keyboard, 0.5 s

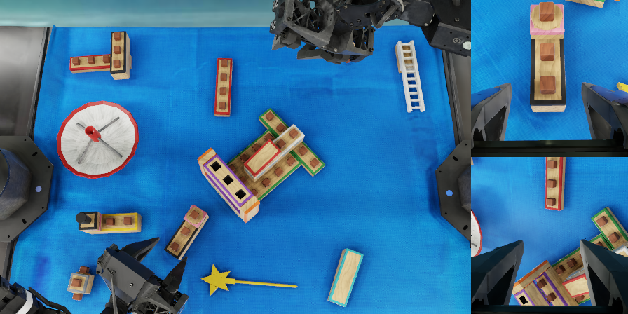R 74 564 353, -48 85 21, 87 49 -2, 44. L -130 733 60, 45 57 69, 84 0 -55, 55. Camera 791, -2 95 30, 100 2 0

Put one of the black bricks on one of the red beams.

L> d13 f16 w17
